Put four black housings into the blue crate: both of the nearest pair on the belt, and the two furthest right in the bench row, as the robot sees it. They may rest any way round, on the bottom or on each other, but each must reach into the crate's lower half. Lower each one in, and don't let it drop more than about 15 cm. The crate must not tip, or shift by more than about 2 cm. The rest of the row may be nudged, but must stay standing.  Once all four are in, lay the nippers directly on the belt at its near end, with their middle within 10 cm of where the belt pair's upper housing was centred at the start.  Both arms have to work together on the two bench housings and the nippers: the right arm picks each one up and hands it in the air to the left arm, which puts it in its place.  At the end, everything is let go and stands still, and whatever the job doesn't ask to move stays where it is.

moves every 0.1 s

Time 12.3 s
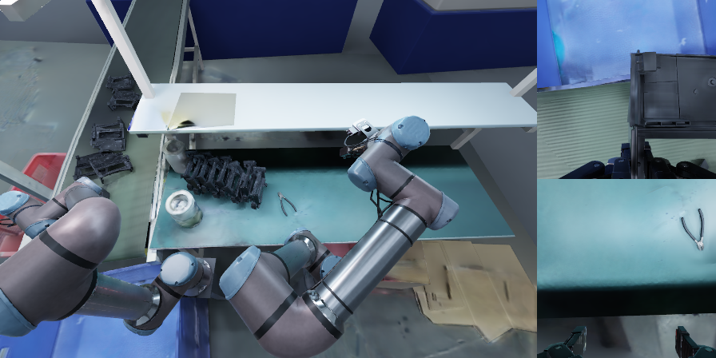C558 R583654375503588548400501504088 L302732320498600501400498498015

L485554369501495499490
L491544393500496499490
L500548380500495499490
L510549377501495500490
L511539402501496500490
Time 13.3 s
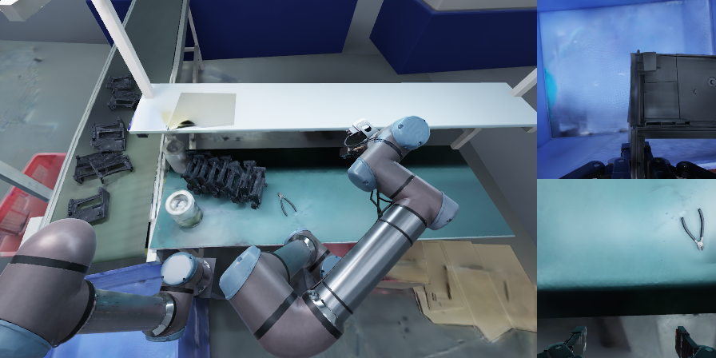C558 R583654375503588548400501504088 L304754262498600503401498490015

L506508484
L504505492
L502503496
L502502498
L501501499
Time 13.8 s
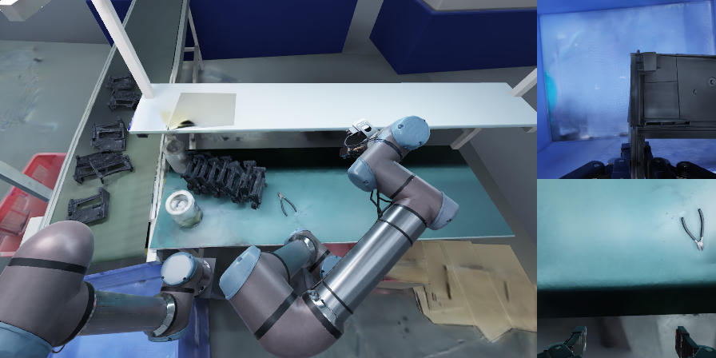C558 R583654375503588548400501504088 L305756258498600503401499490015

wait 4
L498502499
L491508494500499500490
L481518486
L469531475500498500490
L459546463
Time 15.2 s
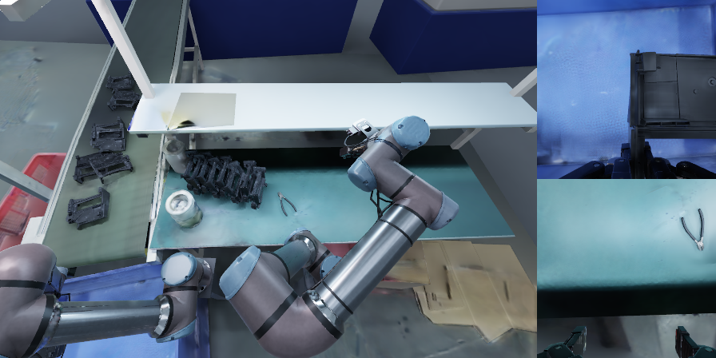C558 R583654375503588548400501504088 L287783238499600503401500487015

L477608428501498500490
L484588442
L491604434501498500490
L502617430501497500490
L504595444
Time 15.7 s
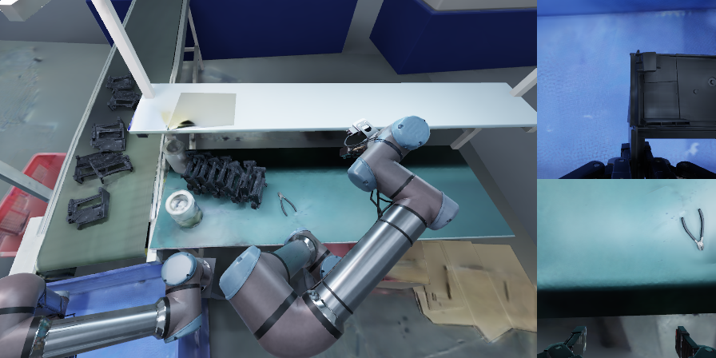C558 R583654375503588548400501504088 L283813219499600504401500484015

L514608440
L523614441501498500490
L521591454
L529597454
L534596458500498500490
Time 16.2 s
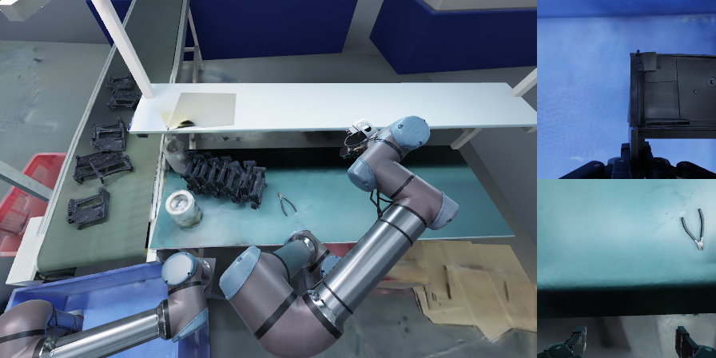C558 R583654375503588548400501504088 L287841204500600505402500483015

L538595461
L537585466
L530566475
L521543484
L512525490
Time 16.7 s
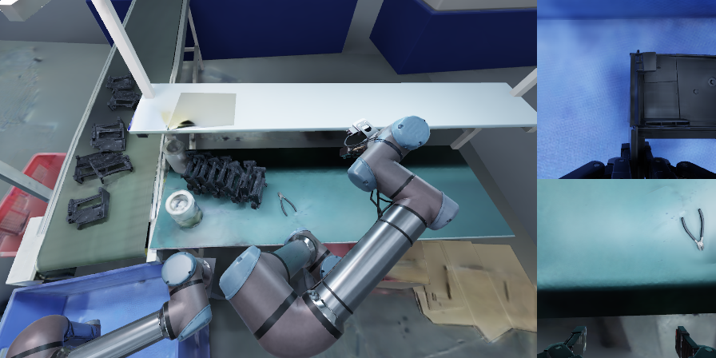C558 R583654375503588548400501504088 L298867193500600505402501481015

L506513495
L502506497
L501503498
hold
hold
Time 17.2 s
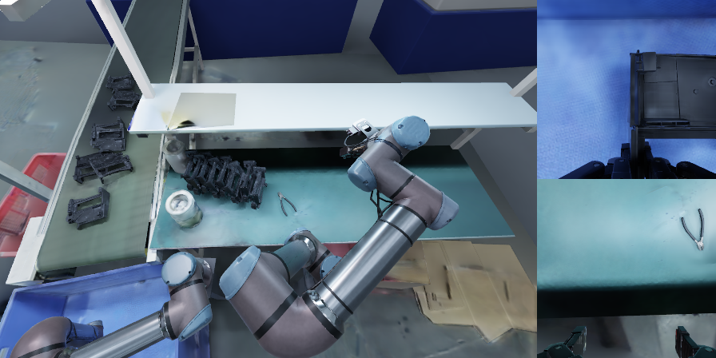C558 R583654375503588548400501504088 L299869193500600505402501481015

hold
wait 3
L499499500501499500530
L499498500501499500530
L499498500501499500530
L500497501500499500530
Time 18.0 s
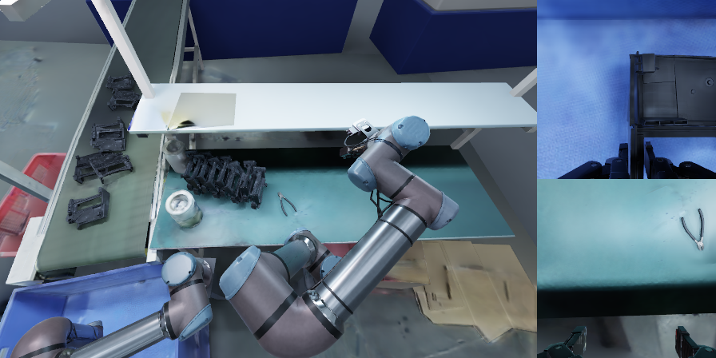C558 R583654375503588548400501504088 L299869192500600505402501481026

L499487500500500500526
L499476500500500500511
L499457501
L499442502
L499427509
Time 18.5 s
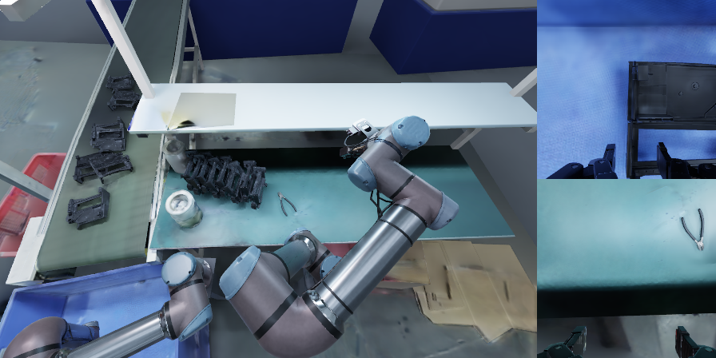C558 R583654375503588548400501504088 L299863192500600505402501480045

L499418517
L499415530
L499435527
L499436535499499500500
L498438542
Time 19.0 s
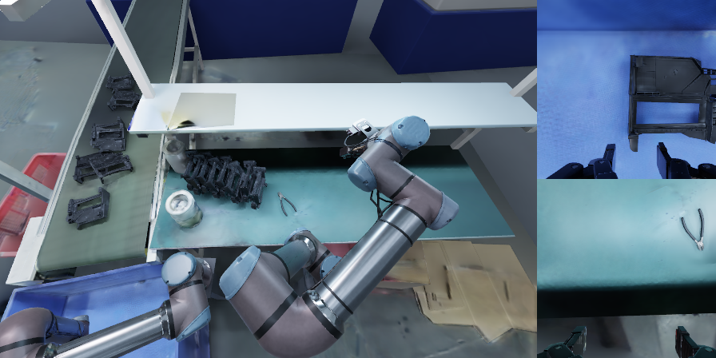C558 R583654375503588548400501504088 L299840198500600505402501480045

L498433551499498500500
L497429557
L498444545
L498443547
L499442549500499500500
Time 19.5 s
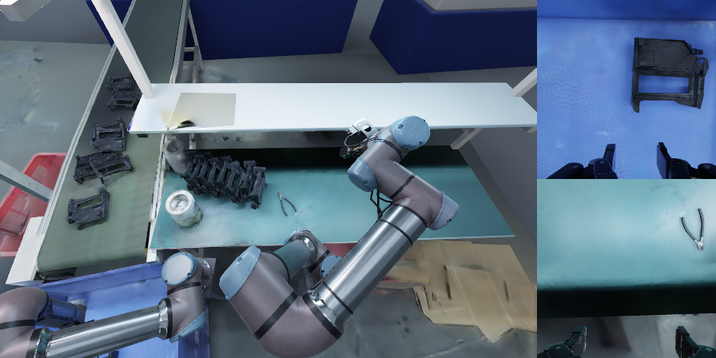C558 R583654375503588548400501504088 L298820214499600505402500479045

L498436554
L498430558500498500500
L499445546
L499444547
L499442549
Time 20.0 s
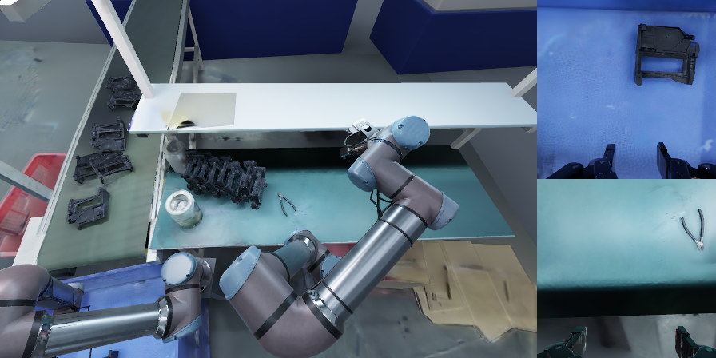C558 R583654375503588548400501504088 L297802229499600505403500477045

L498436554499499500500
L498430559
L499445546
L499444547499498500500
L499442549
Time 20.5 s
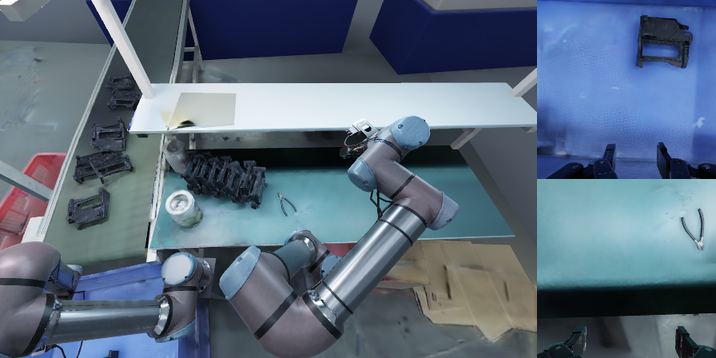C558 R583654375503588548400501504088 L297784244499600504403500476045

L499436554
L498431559
L499446546
L499444547500499500500
L500447545
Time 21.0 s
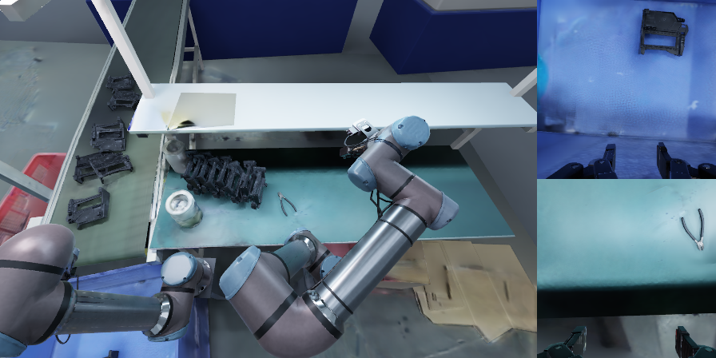C558 R583654375503588548400501504088 L296767258499600503403500475045

L500445546499498500500
L499449543
L499454539
L499464530
L499472523
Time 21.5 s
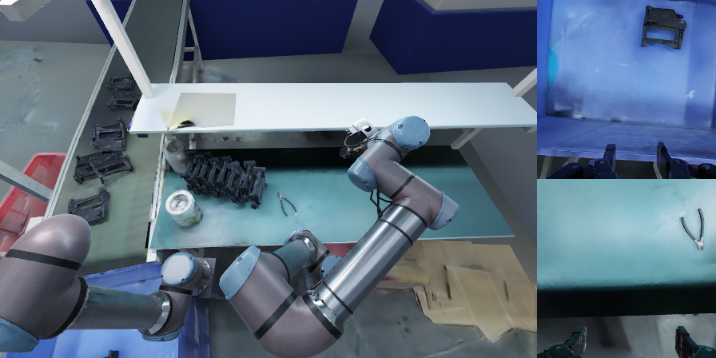C558 R583654375503588548400501504088 L296753271499600503404500474045

L499481515
L499488509
L500493505
L500496503
L500498502
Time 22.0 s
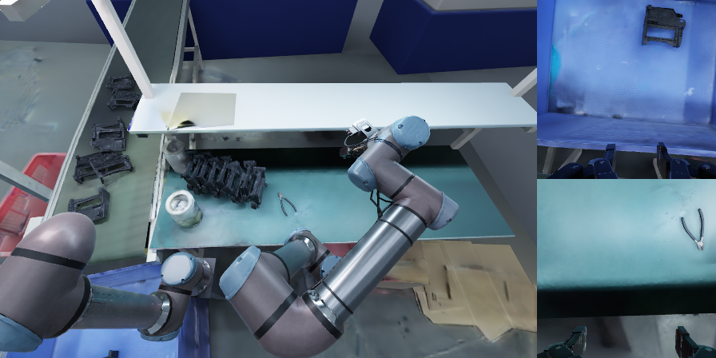C558 R583654375503588548400501504088 L296748274499600503404500473045

hold
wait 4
L497499506
L488497526
L477493556500498500500
L468490592
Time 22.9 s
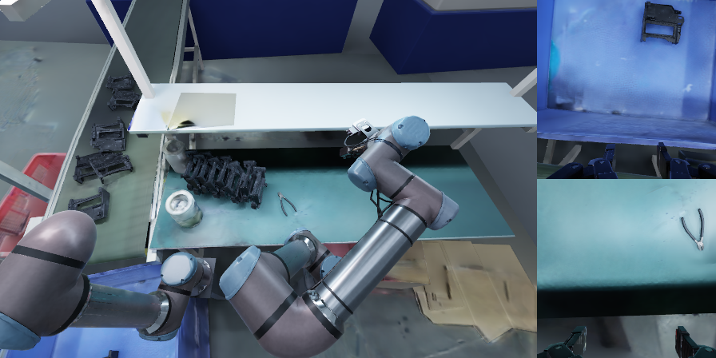C558 R583654375503588548400501504088 L293747281499600503404500473045

L463487629499496499500
L471489610499497499500
L476487633498496499500
L486491600
L492488625499497500500
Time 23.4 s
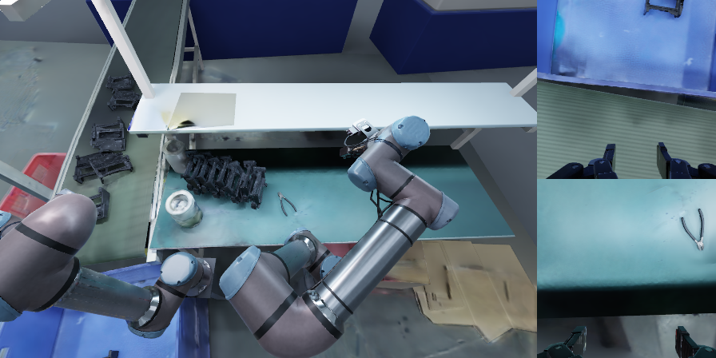C558 R583654375503588548400501504088 L285743312499600501405500470045

L502487645499497500500
L504489621
L514488633499497500500
L523489632499497500500
L520492603
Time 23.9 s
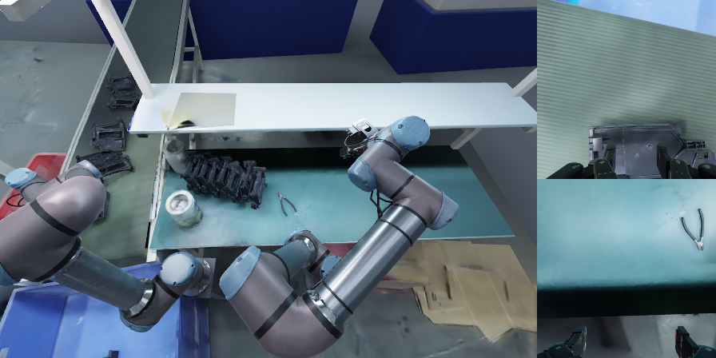C558 R583654375503588548400501504088 L286739351499600501406499467045

L524492595
L521495572499498500500
L516497550
L510499531
L506500517
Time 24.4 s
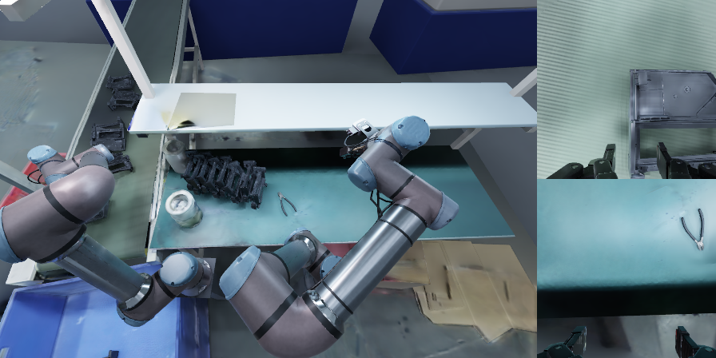C558 R583654375503588548400501504088 L292737375499600500406499465045

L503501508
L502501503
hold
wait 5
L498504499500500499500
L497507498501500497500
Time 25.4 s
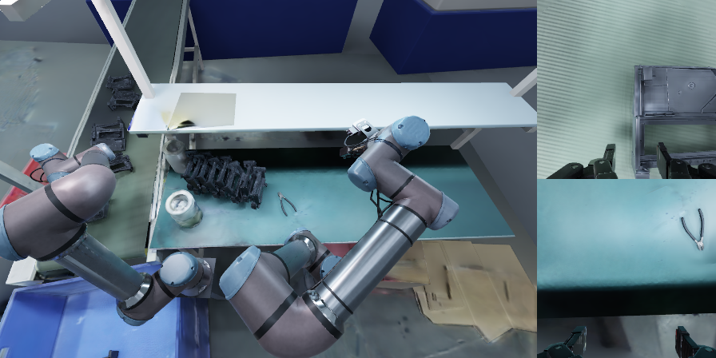C558 R583654375503588548400501504088 L293738376499600499406499465045

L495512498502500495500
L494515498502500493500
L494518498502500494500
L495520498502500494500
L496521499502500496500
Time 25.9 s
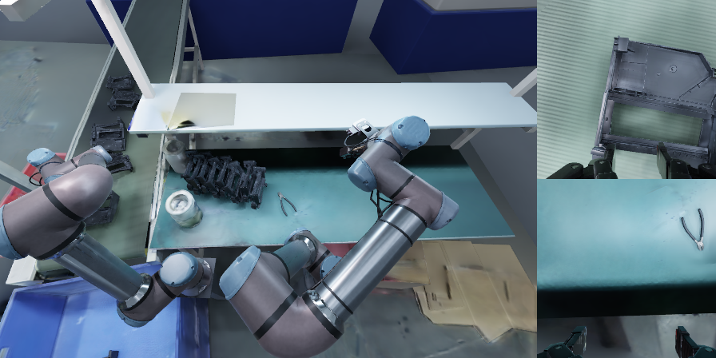C558 R583654375503588548400501504088 L291742376505600501407505465045

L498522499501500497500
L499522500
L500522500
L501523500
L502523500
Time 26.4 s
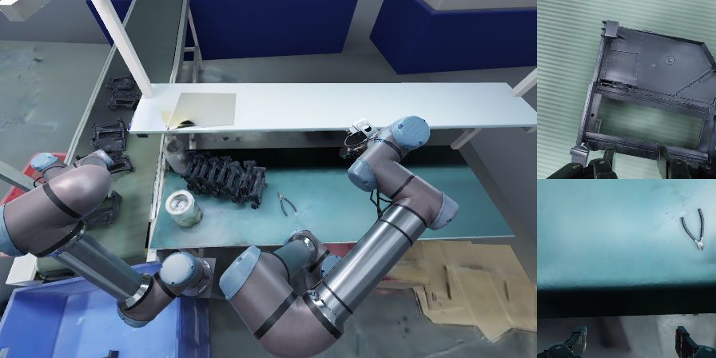C558 R583654375503588548400501504088 L291749376507600502407507465045

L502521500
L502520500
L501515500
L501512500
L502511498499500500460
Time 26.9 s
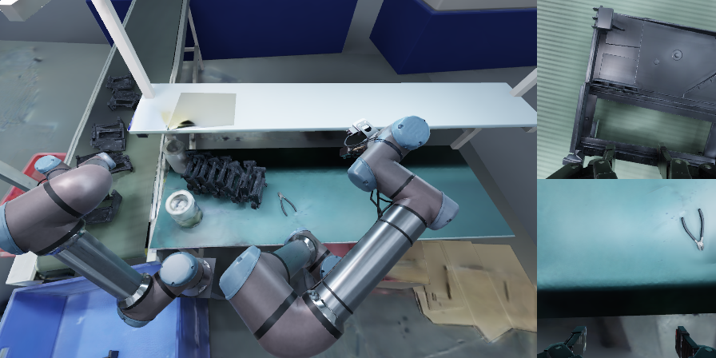C558 R583654375503588548400501504088 L291752377506600503407507465045

L500500500500500500500
hold
L500495500500500500514
L504489499500500500507
L507482499500500500524
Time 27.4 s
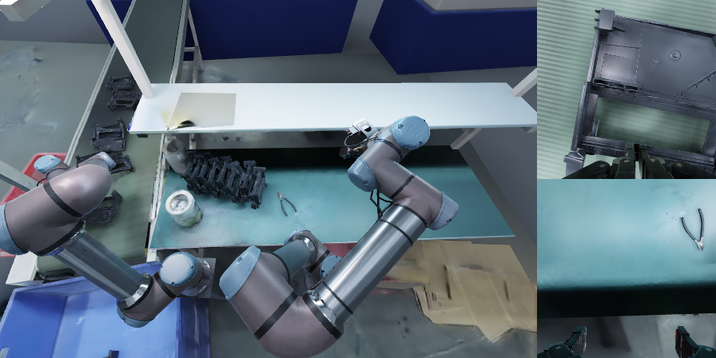C558 R583654375503588548400501504088 L291751377507600503407507465010

L507483500500500500538
L505485501500500500531
L503491500500500500517
L502494500
L501496500
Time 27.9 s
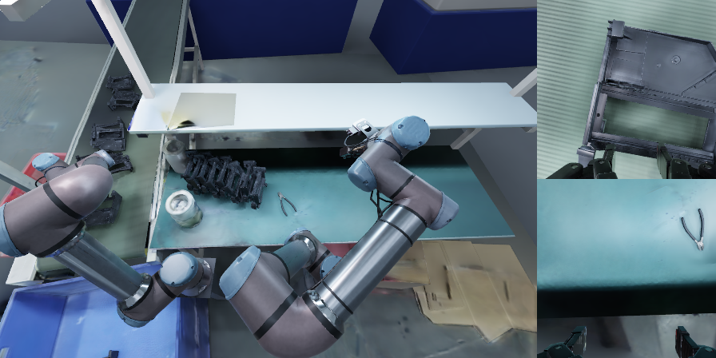C558 R583654375503588548400501504088 L292748376507600503407507465045

L500497501
L500498501
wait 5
L500491500
L500482500
L505467497500502500500
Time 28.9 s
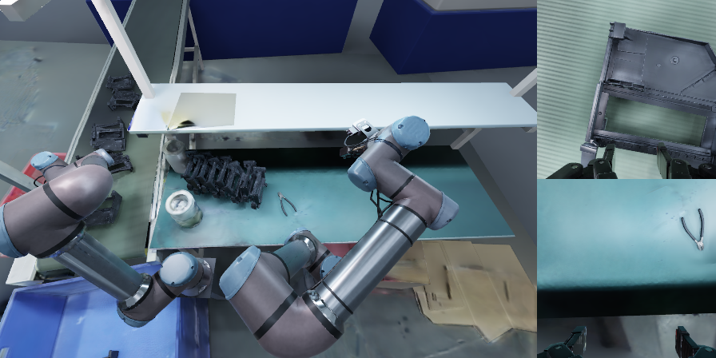C558 R583654375503588548400501504088 L292745377507600503407507465045

L510455495500504500500
L515459493500506500500
L517468492500507500500
L518479492500507500500
L517488491500506500500
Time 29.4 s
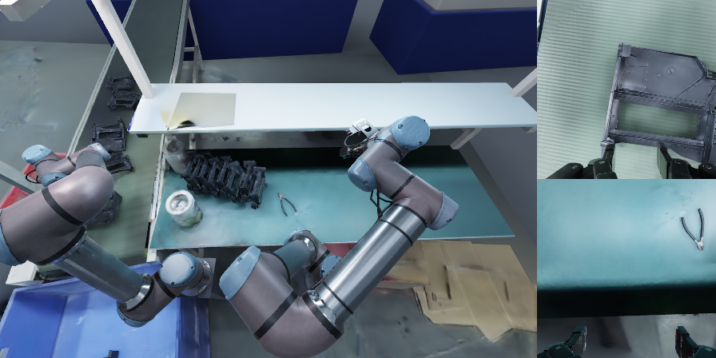C558 R583654375503588548400501504088 L296735375507600503405507470045

L516492492500506499500
L515495492499505499500
L514496493499505499500
L511497494499504500500
L510498495500504500500
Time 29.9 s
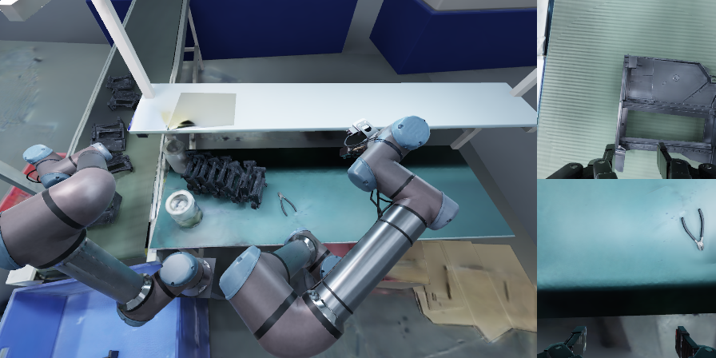C558 R583654375503588548400501504088 L300733373507600502403507475045

L509499495500504500500
L509500495500504500500
L509500496500503500500
L508500496
L507500496500503500500
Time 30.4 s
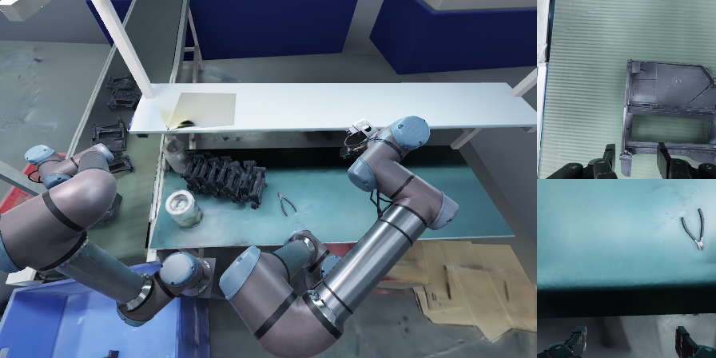C558 R583654375503588548400501504088 L303732372507600502403507478045

L507500497
L506501497
L506501497499502499500
L505501497
L505501497499502499500
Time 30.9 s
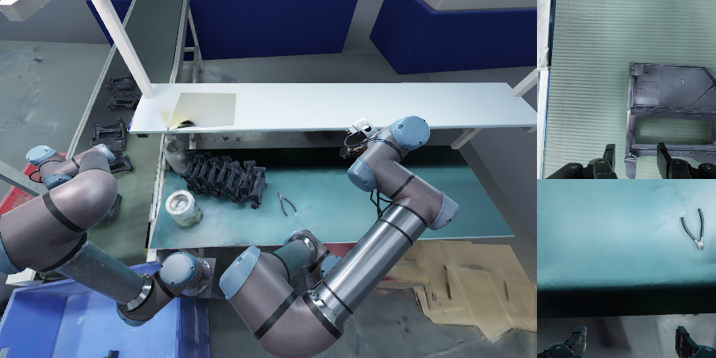C558 R583654375503588548400501504088 L304732371507600502402508480045

L504501497
L504501497
L504501497500502500500
L504501497
L505500497
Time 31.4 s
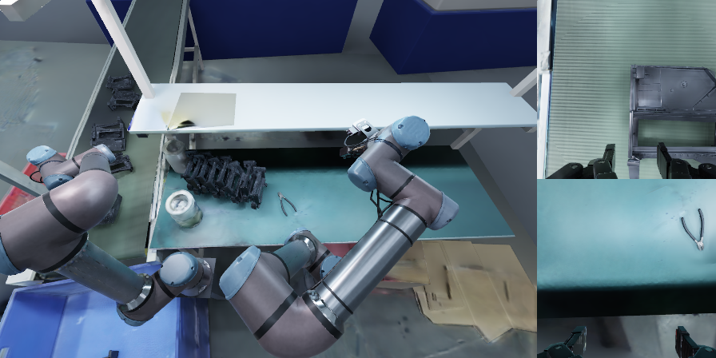C558 R583654375503588548400501504088 L305732371508600502402508482045

L505500498
L505500498500502500500
L504501498
L503501498
L502501498
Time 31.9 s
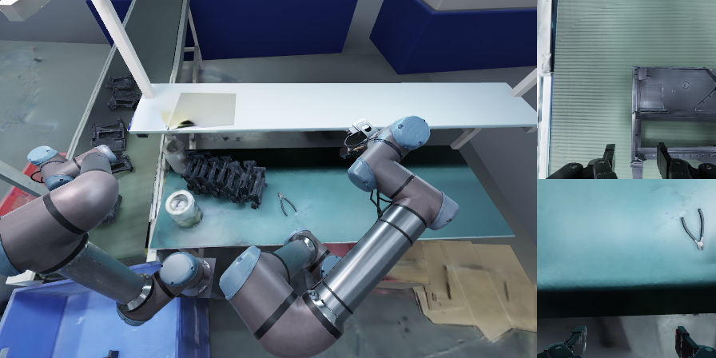C558 R583654375503588548400501504088 L306732370507600502402508483045

L502501498
L501501499
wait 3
L500504500
L500508500
L500513500
L500518499
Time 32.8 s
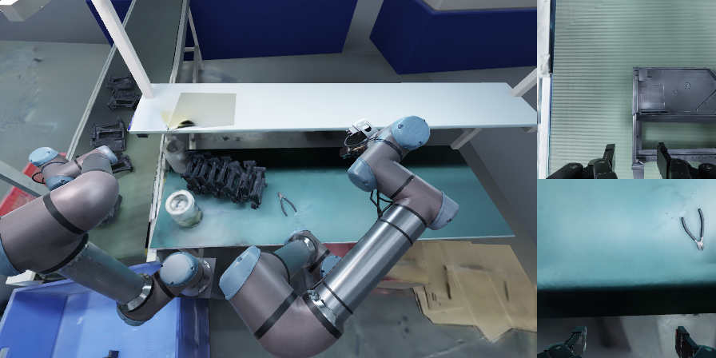C558 R583654375503588548400501504088 L307733370507600502402508484045

L500521499
L499522499
L499523499
L499523500
L500523500
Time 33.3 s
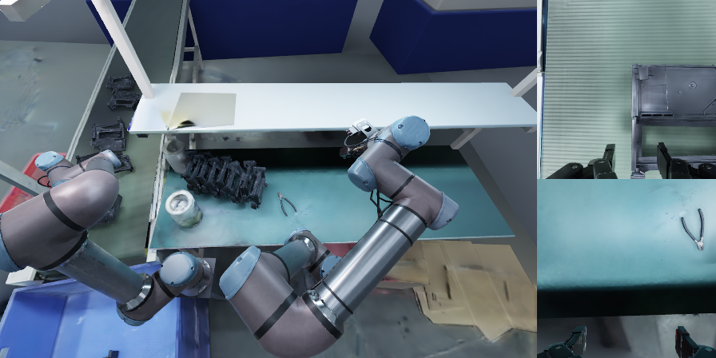C558 R583654375503588548400501504088 L307739370507600502402508484045

L500523500499500500500
L500523500
L501524500
L501524500
L502524500
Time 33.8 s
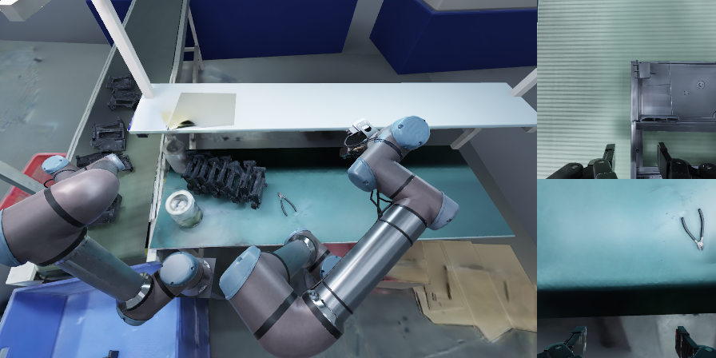C558 R583654375503588548400501504088 L307746370507600501402507484045

L502524500
L502523500
L501521500
L501520500
L501516500
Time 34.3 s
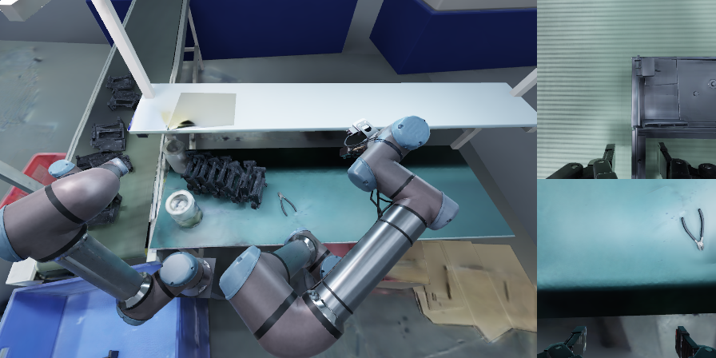C558 R583654375503588548400501504088 L307752370507600501402507484045

L501512500
L501508500500500500460
L500505500500500500460
L500503500500500500460
hold
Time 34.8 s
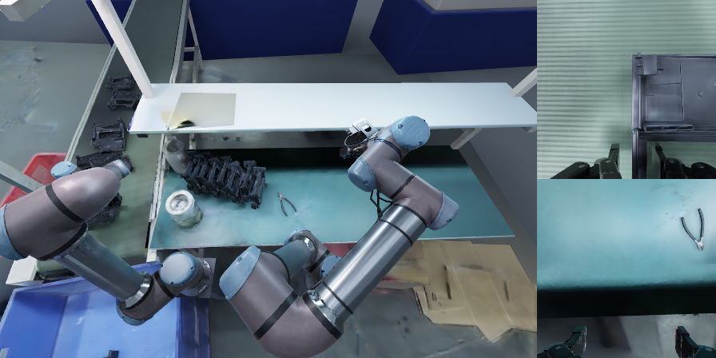C558 R583654375503588548400501504088 L307754370507600501402507484029

L500501500500500500464
L500501500500500500478
L500501500500500500484
L500500500500500500484
L500492500500500499484
L500483500
L500466498
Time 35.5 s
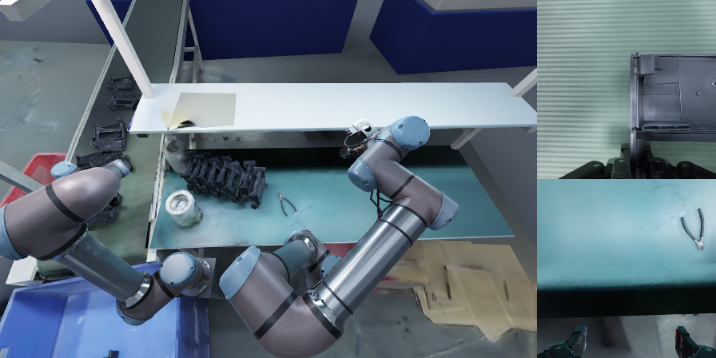C558 R583654375503588548400501504088 L308754370508600501402508484015

L499450497
L497439487
L496433477501500501490
L495438467
L495444459
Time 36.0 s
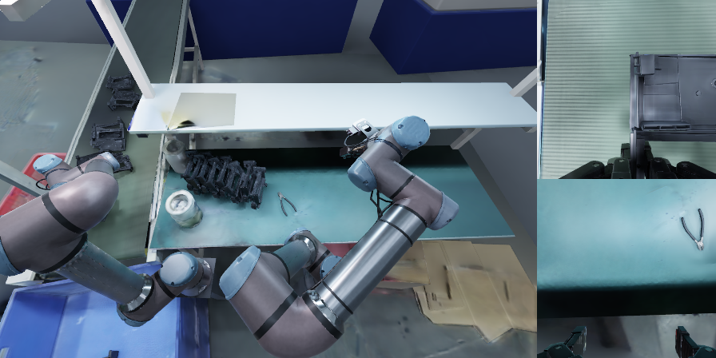C558 R583654375503588548400501504088 L307739366508600501402508484015

L495455459501499502490
L495463461
L496473468
L497480475
L498487483
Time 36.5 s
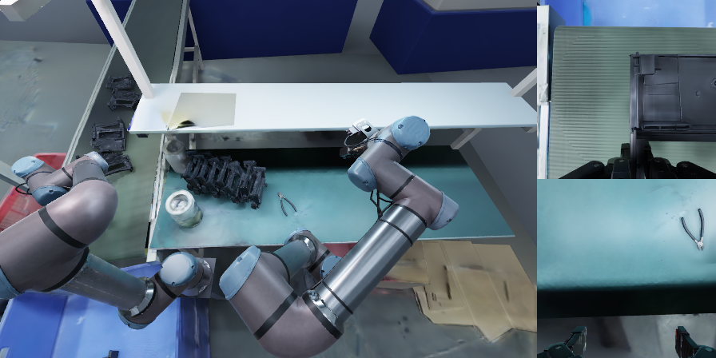C558 R583654375503588548400501504088 L306727355506600502402507484015

L499492490
L499495494
L500497497
L500497498
L500498499
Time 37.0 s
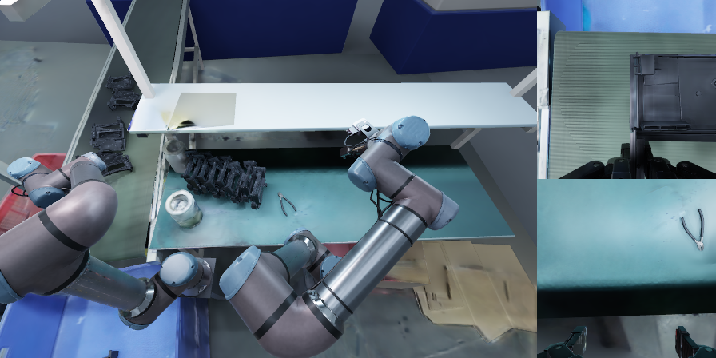C558 R583654375503588548400501504088 L305726353506600502402506484015

hold
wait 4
L497503493501500500490
L489511471
L480522439503500500490
L473534401504499501490
